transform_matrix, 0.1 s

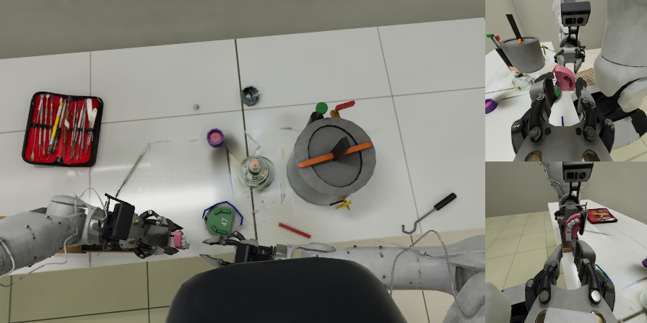R 228 84 136, 27 96 -1, 96 -27 0, 23. L 254 143 148, -25 -97 -1, -97 25 0, 36. Camera 188 6 993, 26 -3 -97, -10 -100 0
right matrix: 0.005 0.964 0.265 0.228 0.008 -0.265 0.964 0.084 1.000 -0.003 -0.009 0.136; gripper: 0.023
left matrix: -0.004 -0.968 -0.251 0.254 -0.005 0.251 -0.968 0.143 1.000 -0.003 -0.006 0.148; gripper: 0.036

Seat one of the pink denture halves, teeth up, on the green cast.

right matrix: 0.005 0.964 0.266 0.229 0.008 -0.266 0.964 0.090 1.000 -0.003 -0.009 0.136; gripper: 0.022
left matrix: -0.002 -0.968 -0.250 0.254 0.000 0.250 -0.968 0.143 1.000 -0.002 -0.001 0.148; gripper: 0.026
